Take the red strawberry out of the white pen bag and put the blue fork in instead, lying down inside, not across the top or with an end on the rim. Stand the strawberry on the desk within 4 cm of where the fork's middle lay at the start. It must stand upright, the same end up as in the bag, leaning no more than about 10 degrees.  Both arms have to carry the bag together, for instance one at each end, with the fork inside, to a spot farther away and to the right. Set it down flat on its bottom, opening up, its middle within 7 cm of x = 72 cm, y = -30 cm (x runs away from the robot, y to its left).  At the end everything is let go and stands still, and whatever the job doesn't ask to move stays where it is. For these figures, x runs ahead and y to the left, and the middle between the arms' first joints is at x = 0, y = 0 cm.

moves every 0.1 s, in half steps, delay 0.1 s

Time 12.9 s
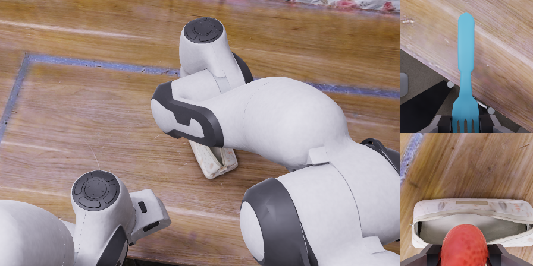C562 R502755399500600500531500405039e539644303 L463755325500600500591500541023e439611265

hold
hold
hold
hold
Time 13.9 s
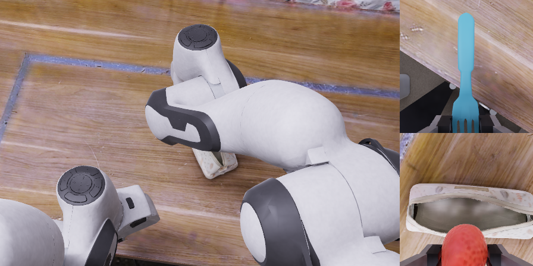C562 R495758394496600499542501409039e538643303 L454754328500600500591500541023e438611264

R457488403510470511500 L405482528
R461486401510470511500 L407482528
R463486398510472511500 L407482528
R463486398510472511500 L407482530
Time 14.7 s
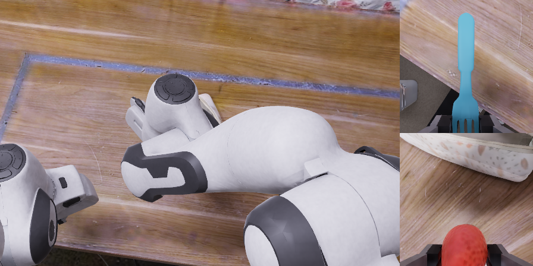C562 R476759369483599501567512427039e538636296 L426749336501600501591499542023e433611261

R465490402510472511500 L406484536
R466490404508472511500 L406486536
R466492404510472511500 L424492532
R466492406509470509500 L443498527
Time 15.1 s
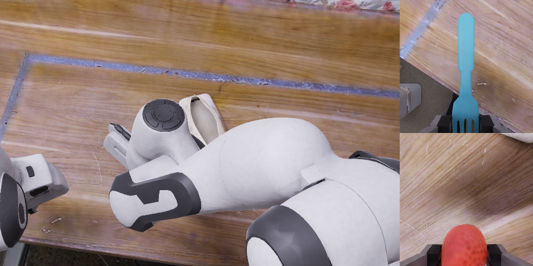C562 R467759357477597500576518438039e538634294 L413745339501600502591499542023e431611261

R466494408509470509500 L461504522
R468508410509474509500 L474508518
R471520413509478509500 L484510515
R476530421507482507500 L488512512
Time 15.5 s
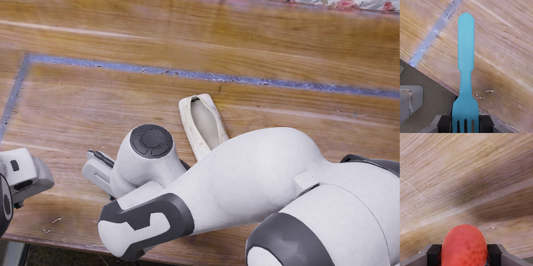C562 R460760345472596499583524450039e537633293 L409744341501600502591499542023e430611262

R485556442507488505500 L489512510
R492578463505492503500 L489512510
R501570482504496501500 L487512510
R507564491 L487512510
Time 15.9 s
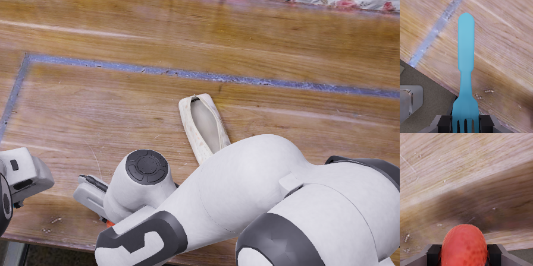C562 R457767337470595497585526454039e534636295 L409744341501600502591499542023e429611262

R506552499506498499500 L487512510
R503534504506498499500 L487510510
R500520502506496499500 L487510510
R498512500506496499500 L491510509
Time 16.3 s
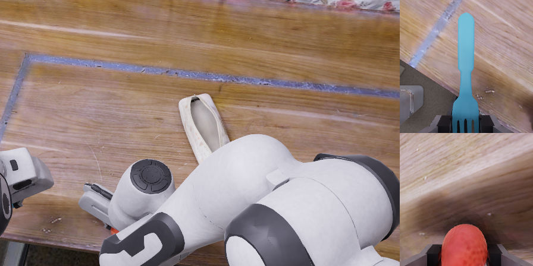C562 R458773337470595497585525454039e532639298 L408745341501600501591499541023e429611263

R500506500508496499500 L493510509
R502506500506498499500 L495508507
R504506499506498499500 L495508507
R504506499506498499500 L495506507
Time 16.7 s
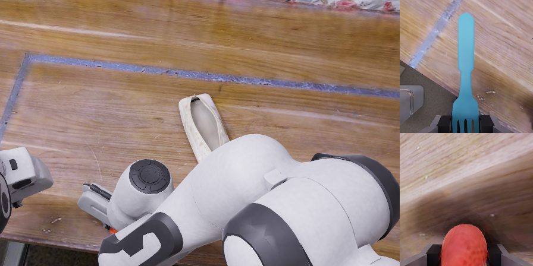C562 R457773337470595497585525454039e531640298 L408745341501600501591499541023e429611264

R504506497506498499500 L495506507
R504506497506498499500 L495506507
R504506497506498499500 L495506507
R504506497506498499500 L495506507
R504506497506498499500 L495506507
R503506495504498499523 L499506506
R503504495502500500523 L501504504
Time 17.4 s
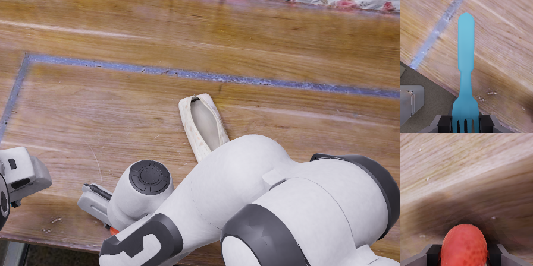C562 R457773338470595499586526456049e531640298 L407746342500600500591499541023e428611265

R503502495502502500513
R507504495
R507502495
R507504495
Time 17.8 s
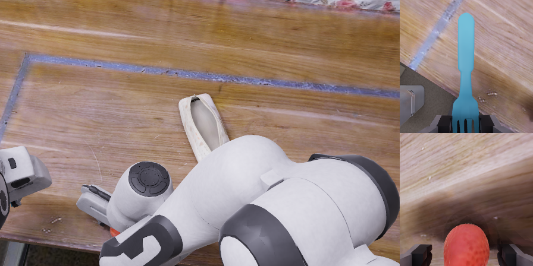C562 R457773338470595499586527456062e531640298 L407746342501600500591499541023e428611265

R507474495503496495500
R507444495507488493500
R507414495511482490500
R527398502512478488500
R548394507514474484500
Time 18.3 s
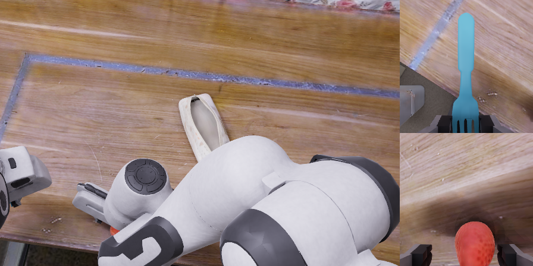C562 R456767339471596502589528463062e532636294 L407746342501600500591499541023e428611265

R560408507512476484500
R581438514512476484500 L528500512496500499500
R594466520510476486500 L554500524493502497500
R603486525510476486500 L576502535490502498500
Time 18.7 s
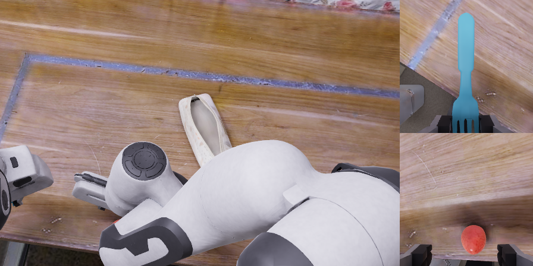C562 R463756344476597506594525476062e536629288 L410746343501600499591500541023e428611266

R605494529510476486500 L591504543487504496500
R604496533510476486500 L594506545487502494500
R600494534512476486500 L592508545487502494500
R598490534512476486495 L592508545487502494500
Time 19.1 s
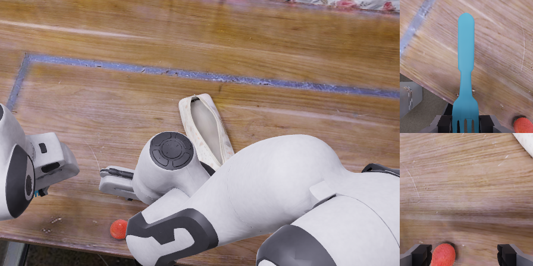C562 R477757351480597509597521488062e541628288 L423745349502600494592501539023e429612270

R596490534512476486495 L594510545487500492500
R596488534512476486500 L594508545487500492500
R596490534512476488500 L596508544487500492500
R596490536514476488500 L596508546486500490500
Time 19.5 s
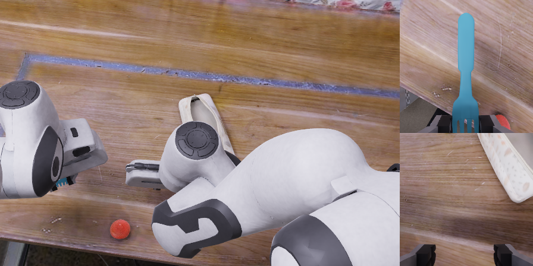C562 R490758358484598513599516501055e545628288 L436746355503599488593502538023e430613277

R594490537514476488500 L596508546484500490500
R594490537514476488500 L598508546484500490500
R592490537513476490500 L598508546484500490500
R591490539513476490500 L600508546486500490500
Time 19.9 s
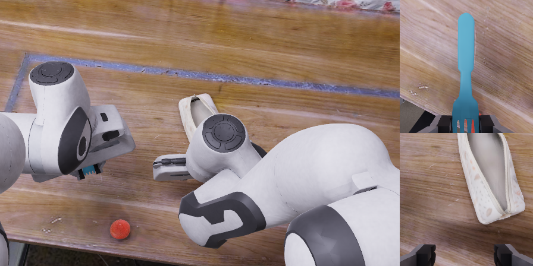C562 R504758365488598518599510514055e549628289 L449747361505598482593503537023e431616285

R591490541513476490500 L600506546486500490500
R590492545513476490500 L600506546484500490500
R586494546513476490500 L600504546484500490500
R564496537511482492500 L600504548484500488500
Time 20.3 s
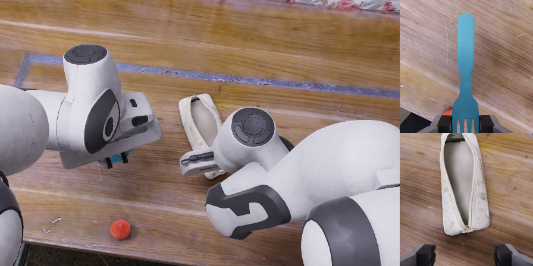C562 R517757371490597523597503526055e553628289 L462747367506597476593503536023e432620293

R542500526507486495500 L602504548484500488500
R525502517504490497500 L602504548484500488500
R512502510502494500500 L604502547484500488500
R507502507 L604502549486500488500
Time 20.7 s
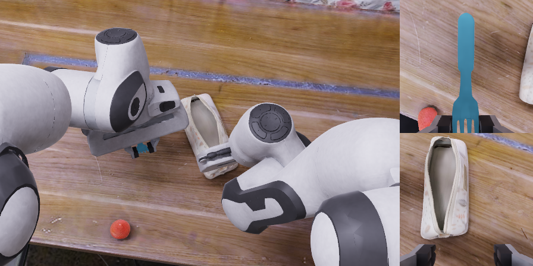C562 R522757374492596526595500531055e555628290 L475748373508595470594503535023e434625302

R507502505 L604500549486500488500
R507500505 L604500549484500488500
R507500505 L604498547484500488500
R507500505 L598498546486500488500
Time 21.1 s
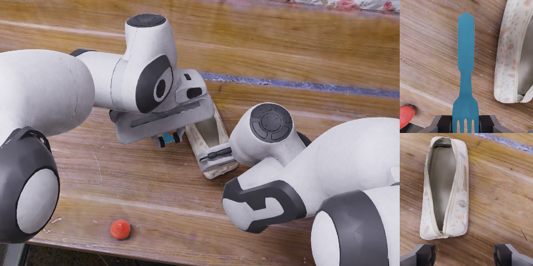C562 R522757374491596526595500531055e555629290 L488749379510593464594503534023e437632310

R507500505 L579496539488500490500
R507500503 L567494532488500490500
R507500503 L559492530491500491500
R505500503 L554490526491500491500
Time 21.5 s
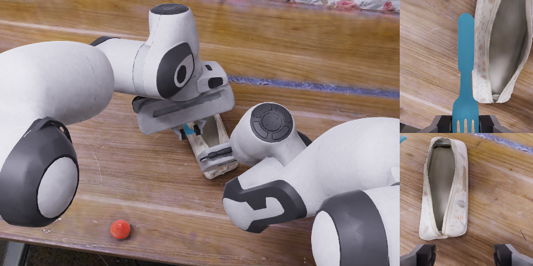C562 R523757374491596526595500531055e555629290 L497750383511591460594503534023e440638316

L550488523493500491500
L545486520493502491500
L541486516495502491500
L539484514495500491500e512518510
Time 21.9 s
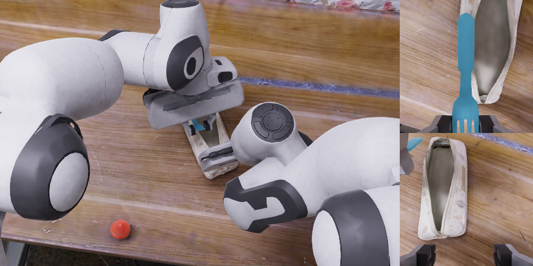C562 R523757375491596526595500531055e556629290 L502751386512590458594503533023e442642319

L536484513495500493500
L536484511495500493500
L532484511495500493500
L526484508497500492500
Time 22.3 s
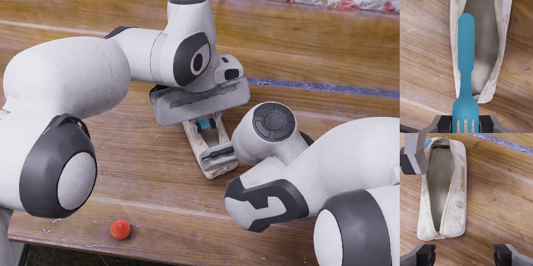C562 R523757375491596526595500532055e556629290 L505751387512589457595503532023e444644320

L519484507497498492500
L515484506497498492500
L513482504497498492500
L513482504497498492500
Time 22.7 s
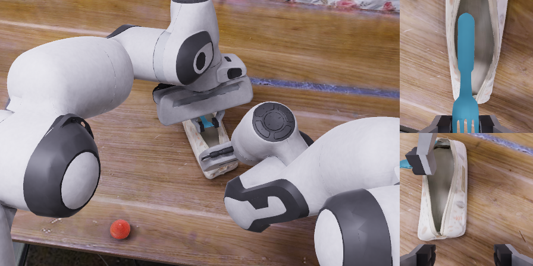C562 R523757375491596526595500532055e556629290 L505751388512589457595503532023e444645321

L514482502497500492500
L514482502497500492500
L514482502497500492500
L514482502497500492500
L514482502497500492500
L514484502499500492500
L512486502499500492500
L512488500499500492500
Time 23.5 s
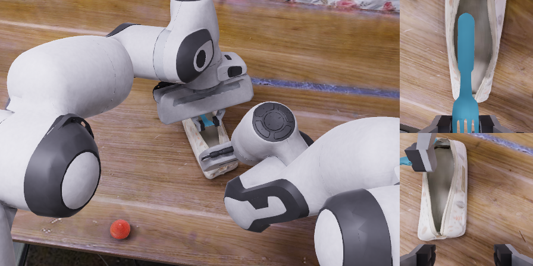C562 R523757375491596526595500532055e556629290 L506750388513589456594503533023e444645321

L510488501499500492500
L510488501499500492500
L510488501499500492500
L510488501499500492500
L510488501499500494500
L508490501499502494500
L504492499
L504494499
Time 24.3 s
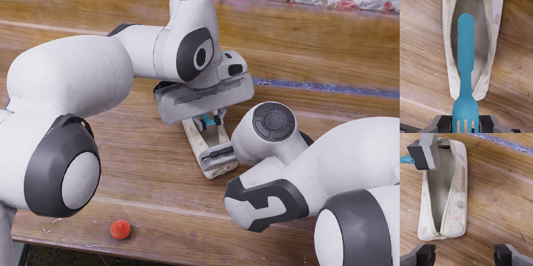C562 R523757375491596526595500532055e556629290 L507750388514589456594502534023e444645321

L504494499
L504494499
L504494497
L504494497
L504494497
L504494497
L504494497
L502494498
L502496498
hold
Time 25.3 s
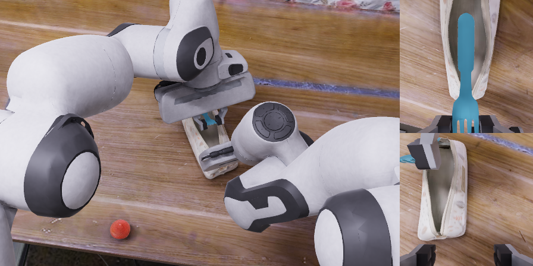C562 R523757375491596526595500532055e556629290 L507749388515588456594501533023e444645321

hold
hold
hold
hold
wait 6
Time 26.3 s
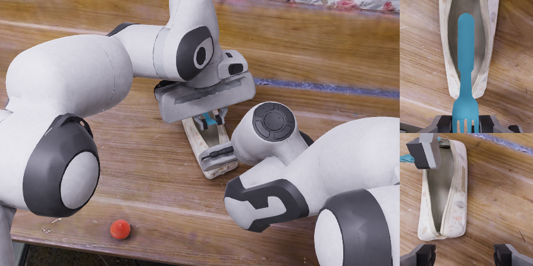C562 R523757375491596526595500532055e556629290 L507749388515588455595500533023e444646321

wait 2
L497528509
L495556519
L494578525
L495588531
L495586535
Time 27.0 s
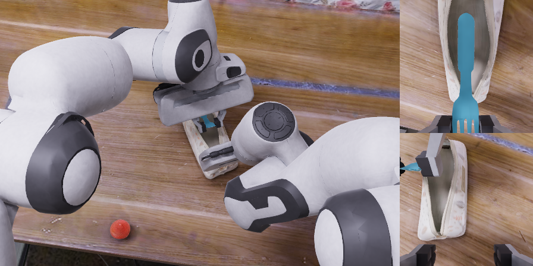C562 R523757375491596526595500532055e556629290 L506755388516587454594500533023e444649323

L499570533
L498552531507502503500
L500534526507502505500
L501520522507502505500
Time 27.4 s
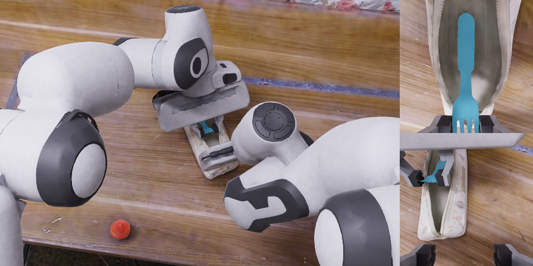C562 R523757375491596526595500532055e556629290 L506763390517586453594499534023e444655326

L501514518507502505500
L500512516507504505500
L500514514507504505500
L500514512507504505500
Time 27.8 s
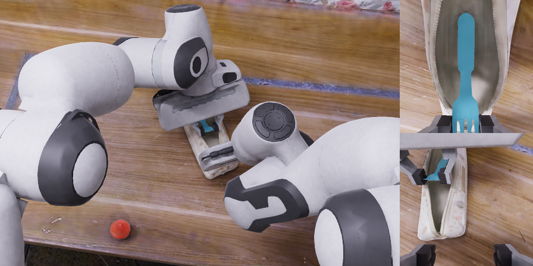C562 R523757375491596526595500532055e556629290 L506763391518587453594499534023e445655327

L500516512507502505500
L500516512507502505500
L500516512507502505516
L500516512507502505516
L500516512507502505508
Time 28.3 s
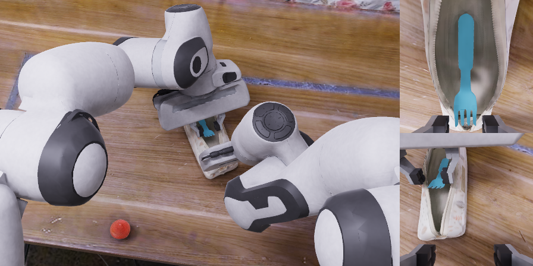C562 R523757375491596526595500532055e556629290 L506763391518587454594499533040e445656327

L499514510505502505500
L501510508503502506500
L501506506
L501502504
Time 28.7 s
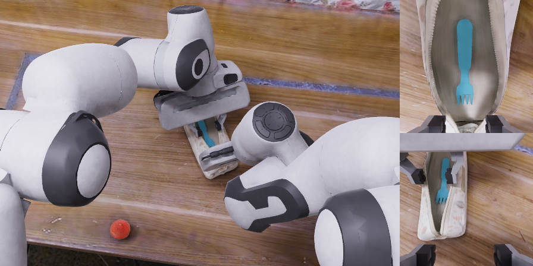C562 R523757375491596526595500532055e556629290 L506765392515588455595500532036e446656327

hold
R485506524 L479494525507498503511
R473512549 L462490546511498504511
R465518564 L452486558513500506505
